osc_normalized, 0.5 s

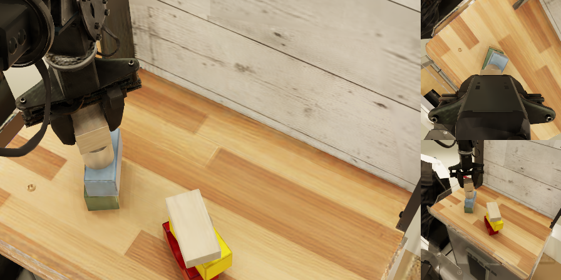R 265 106 117, 1 1 -100, 80 -60 0, 29. Camera 17 -154 612, 48 27 -84, 49 -87 0

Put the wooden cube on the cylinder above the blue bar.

[0.005, 0.006, -0.012, 0.026, -0.003, 0.006, -1.00]
